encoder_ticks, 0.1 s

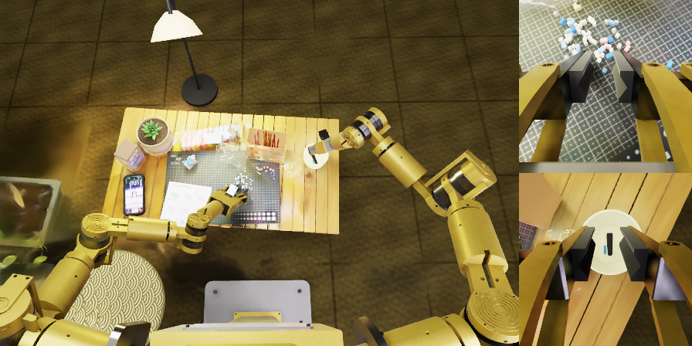R joints -33 65 37 -57 46 72 20, 612 -230 126, 32 12 -94, 34 -94 0, 25. L joints 40 82 13 -70 -16 52 -82, 487 53 25, 50 -28 -82, -49 -87 0, 20. Camera 71 -33 1379, 34 1 -94, -1 -100 -2
1670,2791,2468,1394,2575,2864,2270,25,2498,2977,2196,1249,1862,2643,1112,20

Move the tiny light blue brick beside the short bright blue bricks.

1670,2791,2468,1394,2575,2864,2270,26,2500,2980,2196,1255,1860,2641,1110,21
